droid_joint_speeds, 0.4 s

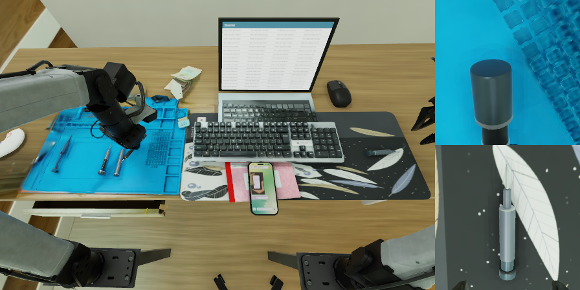R joints -35 114 100 -75 0 49, 314 -516 115, 0 0 -100, -99 -11 0, 37. L joints -10 104 69 -57 -1 20, 310 248 44, -2 1 -100, -50 -87 0, 9. Camera 56 -5 551, 45 2 -89, 2 -100 -1

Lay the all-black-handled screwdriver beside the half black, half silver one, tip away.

[0.00, 0.00, 0.00, 0.00, 0.00, 0.00, 0.61, 0.03, 0.02, 0.08, -0.04, -0.01, 0.74, 1.00]
